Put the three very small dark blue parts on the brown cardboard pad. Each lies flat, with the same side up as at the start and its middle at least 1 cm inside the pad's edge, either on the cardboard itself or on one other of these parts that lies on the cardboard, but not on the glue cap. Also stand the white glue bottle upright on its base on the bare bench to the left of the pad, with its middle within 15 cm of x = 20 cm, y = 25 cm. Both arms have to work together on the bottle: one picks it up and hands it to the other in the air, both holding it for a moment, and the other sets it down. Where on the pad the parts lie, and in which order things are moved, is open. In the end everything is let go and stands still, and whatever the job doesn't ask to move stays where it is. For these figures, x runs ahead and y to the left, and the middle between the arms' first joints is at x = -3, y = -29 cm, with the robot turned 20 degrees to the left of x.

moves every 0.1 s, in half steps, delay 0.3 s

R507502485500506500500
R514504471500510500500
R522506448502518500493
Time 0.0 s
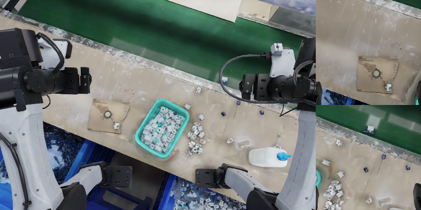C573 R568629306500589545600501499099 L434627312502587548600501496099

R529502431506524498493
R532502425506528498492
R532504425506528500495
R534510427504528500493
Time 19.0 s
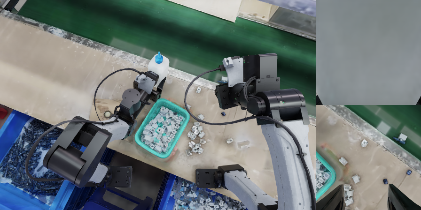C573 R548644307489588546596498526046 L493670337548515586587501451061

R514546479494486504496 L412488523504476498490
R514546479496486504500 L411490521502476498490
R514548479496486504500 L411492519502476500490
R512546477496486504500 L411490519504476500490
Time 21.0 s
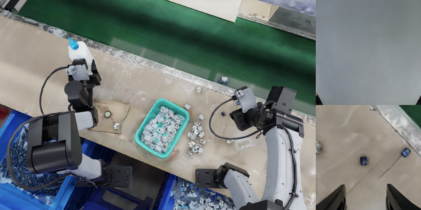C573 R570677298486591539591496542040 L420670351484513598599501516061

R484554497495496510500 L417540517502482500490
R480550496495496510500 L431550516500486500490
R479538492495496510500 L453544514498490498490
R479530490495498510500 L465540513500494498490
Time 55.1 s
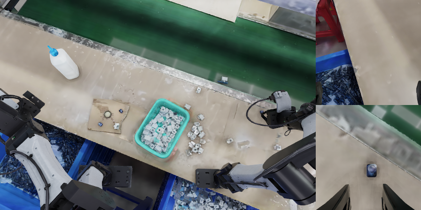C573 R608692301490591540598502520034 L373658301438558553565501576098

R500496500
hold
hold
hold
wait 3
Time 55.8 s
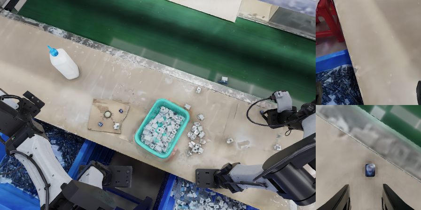C573 R608691301491591540598501520034 L373658301438558553565501576098

R502512504
R505524508498498500500
R501534510
R496542506494496504500
R492546503495496506500
R488544503493496507500
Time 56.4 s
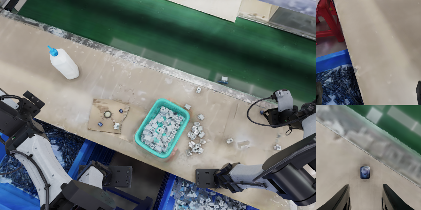C573 R610691302494590542598497520034 L373658301438558553565501576098

R486542501493496507500
R482542499493496509500
R482544499493496509500
R480546500493496509500
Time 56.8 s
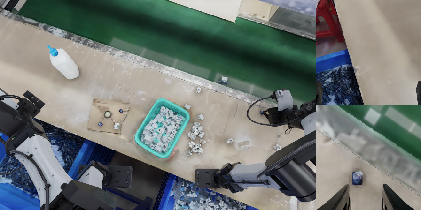C573 R611694304494590543598497520034 L373658301438558553565501576098

R478542498493496509500
R475538494493498509500
R475536492491498509500
R473536490491498511500
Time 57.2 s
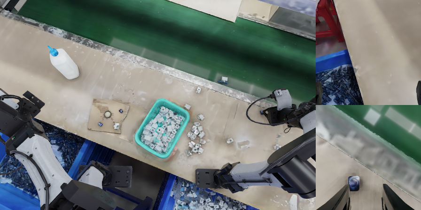C573 R612695305494590543598496521034 L373658301438558553565501576098

R475534490491498509500
R475534490491498509500
R479528490493498509500
R489518493494500504500
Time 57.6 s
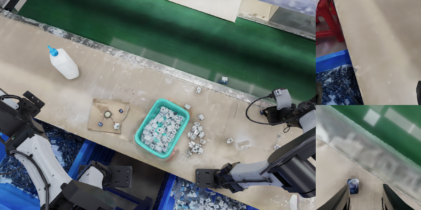C573 R611696305494590543598497521034 L373658301438558553565501576098

R496508496
hold
hold
hold
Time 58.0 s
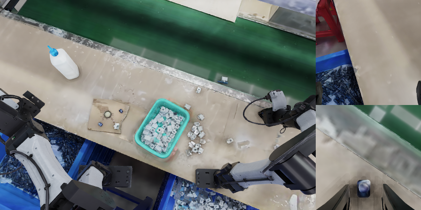C573 R609700304490591540598501522034 L373658301438558553565501576098

hold
R502500500500500500466
R500500500500500500466
R500500500500500500489
R500500500500500500489
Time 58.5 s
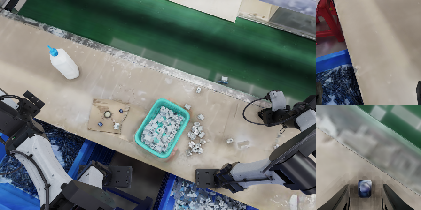C573 R609700304490591540598501522012 L373658301438558553565501576098

R500500500500500500489
R500480500
R500462500
R492434503502498498490
R489408511505496494490
R478400524511494487490
R464408527513494487490
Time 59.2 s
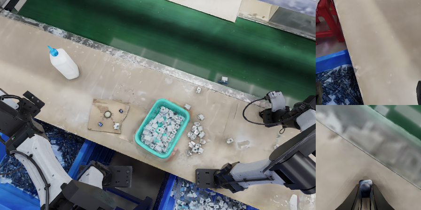C573 R606699302486592536597507522012 L373658301438558553565501576098

R443432521509494491490
R433452511507496493490
R422468504504496498490
R418476499502498500490
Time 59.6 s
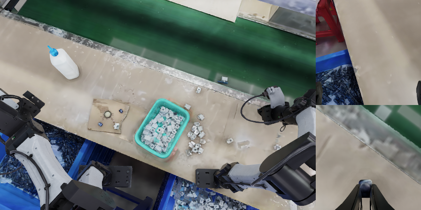C573 R599687305487592538596502527012 L373658301438558553565501576098

R420476501502498498490
R420476501502498498490
R422476502502498498490
R422476500502500500490
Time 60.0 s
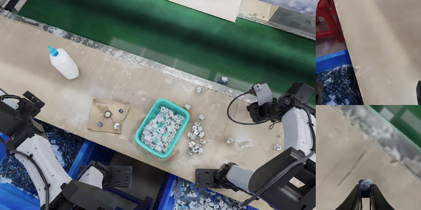C573 R584685306486592538594502533012 L373658301438558553565501576098

R422478500502500500490
R424478500502500500490
R424480500502502498490
R424480500502502498490
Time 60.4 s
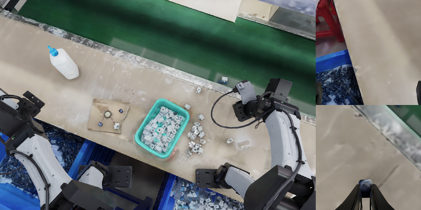C573 R569682307484591537592501538012 L373658301438558553565501576098

R426480500502502498490
R428480502504504500490
R428480504504504500490
R428480506506504500490
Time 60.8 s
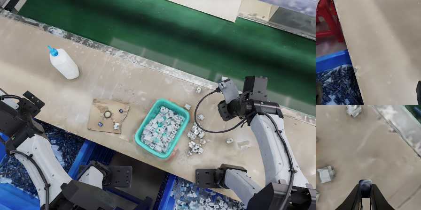C573 R554681307482592535590501544012 L373658301438558553565501576098

R427478510506502500490
R427476514506502500490
R425474518508502499490
R424468526510504501490
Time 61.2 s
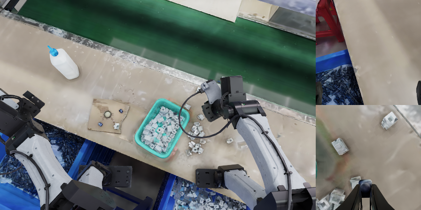C573 R539681305481592533588501548012 L373658301438558553565501576098

R422464528510504501490
R420464531510502501490
R418466531510502501490
R418468529510502503490
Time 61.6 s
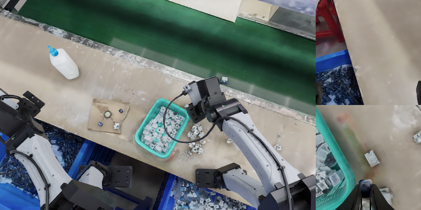C573 R525681304480593531585502552012 L373658301438558553565501576098

R416468529510502503490
R416468527510500503490
R414468527510500503490
R412468527510500503490
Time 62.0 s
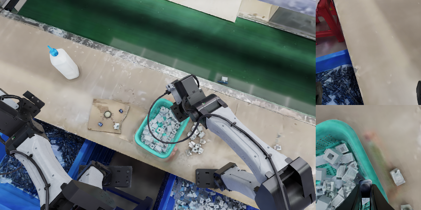C573 R511680305479593530583501556012 L373658301438558553565501576098

R410468527510498505490
R412470527508498505490
R412470525508498503490
R410472523508498503490
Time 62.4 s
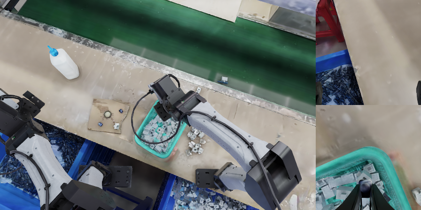C573 R497679306478593529581500559012 L373658301438558553565501576098

R411474519508498503490
R413476519506498504490
R413476519506496504490
R411476519506496504490
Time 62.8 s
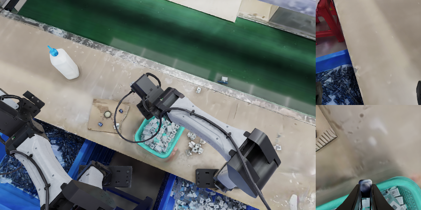C573 R482678308476593529578500563012 L373658301438558553565501576098

R411476519506496504490
R411476519506496504490
R411478519506496504490
R411478517506496504490
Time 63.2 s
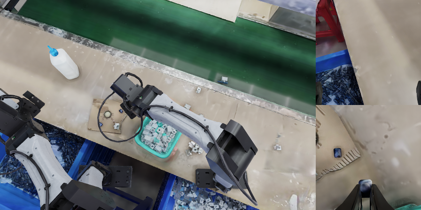C573 R467678309475593528575501566012 L373658301438558553565501576098

R411484517506494504490
R411490517506494504490
R415504517506494504490
R419516517506496504490
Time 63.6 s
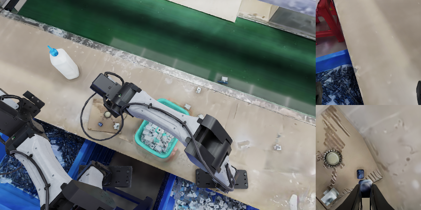C573 R453679309473593527572501569012 L373658301438558553565501576098

R433534515506496502490
R447540514506498502490
R465526515506500502490
R473518516506500504490
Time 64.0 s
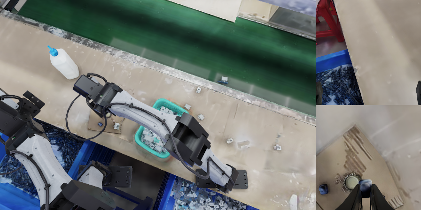C573 R439684310472592526569501572012 L373658301438558553565501576098

R475510518509502507490
R479512518509502507490
R487518513
R496526506
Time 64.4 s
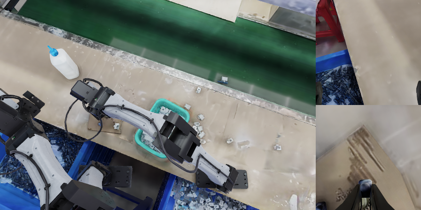C573 R435692311472592526568500573012 L373658301438558553565501576098

R500530504
R502528504
R502524504
R502524506
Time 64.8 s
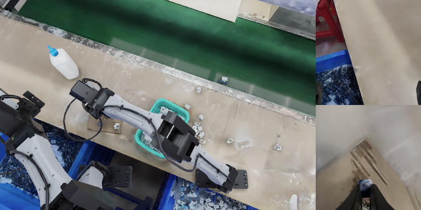C573 R433694312470591527568501573012 L373658301438558553565501576098

R500524506
R502522506
R502516506
R502510506
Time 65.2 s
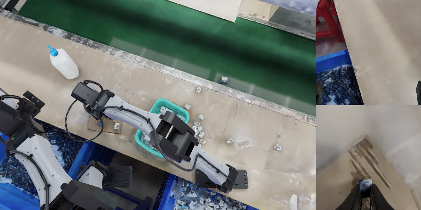C573 R433696312470591527568501573012 L373658301438558553565501576098

R500506506
R502506506
R500506506
R502506504
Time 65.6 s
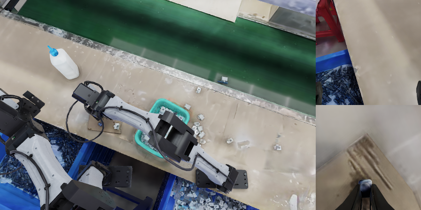C573 R433698312470591527568501573012 L373658301438558553565501576098

R502504504
hold
hold
hold
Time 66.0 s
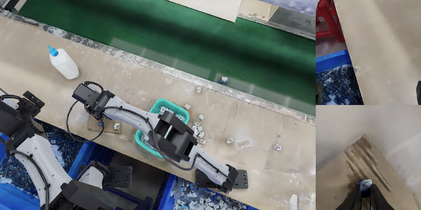C573 R434699312471591528569499573012 L373658301438558553565501576098

hold
R500500500500500500514
R500498500500500500513
R500498500500500500510
hold
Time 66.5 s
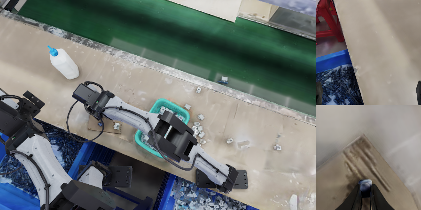C573 R434698312471591529569499573014 L373658301438558553565501576098

R504482496
R509468491
R517444483500500500513
R522420478500500502513
R520388476502498506526
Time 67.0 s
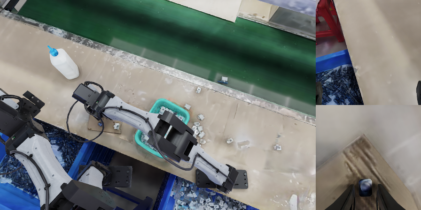C573 R434699312471591528569499573024 L373658301438558553565501576098

R516368477505498510520
R514362479505498512528
R516370477505500512519
R512386481505500512519
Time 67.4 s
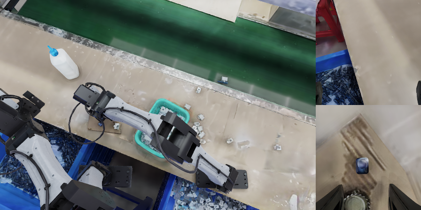C573 R439693308476593526569498573056 L373658301438558553565501576098

R511398485505500512511
R505418492505500512506
R500430496505500512500
R500440498505500510500
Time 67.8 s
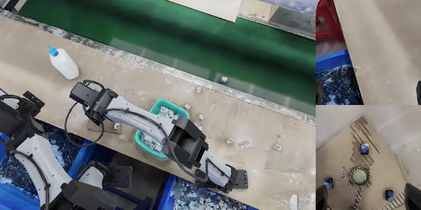C573 R441683305475593526568498573082 L373658301438558553565501576098

R500442498505500510500
R498442498505500510500
R498442498505500510500
R496446498505500510500
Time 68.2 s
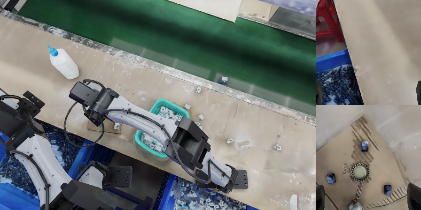C573 R442681305475593526568498573085 L373658301438558553565501576098

R494458500505500510500
R494476502502500506500
R496494502
R498502502
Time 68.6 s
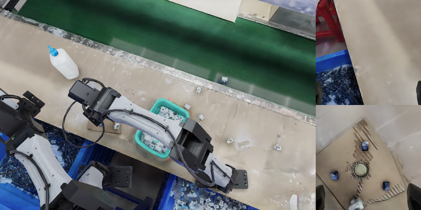C573 R442674304472592528569499573085 L373658301438558553565501576098

R500508500
R500508500
R500508500
R500508500
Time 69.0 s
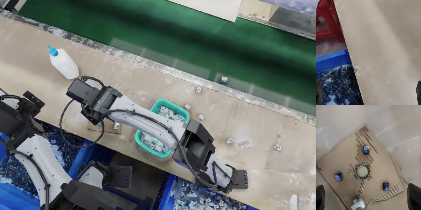C573 R442672305470591528569500573085 L373658301438558553565501576098

R500508500
R500508500
R500508500
R500508500
R500508500
R500508500
R500508500
R500508500
R500508500
R500508500
R500508500
R500506500
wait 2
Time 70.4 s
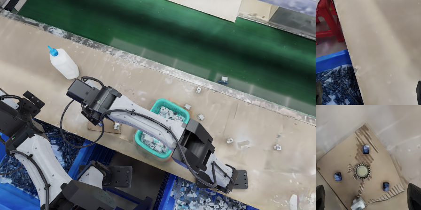C573 R442673305471591528569499573085 L373658301438558553565501576098

done
